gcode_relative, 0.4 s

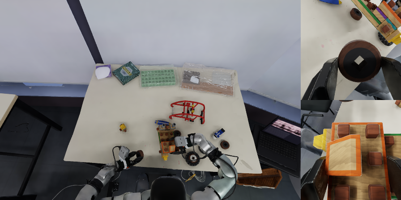R 263 -41 120, -15 82 -55, 98 18 0, 63. L 213 135 102, 49 -77 -41, -54 -63 55, 51. Camera 71 60 1021, 48 2 -88, 4 -100 0

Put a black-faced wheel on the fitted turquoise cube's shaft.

T1 G91 G1 X-2.0 Y-1.4 Z-0.1 A1.2 B0.1 C0.6 S49.7
T2 G91 G1 X-5.4 Y-53.8 Z1.9 A-13.9 B-5.6 C-5.6 S38.2
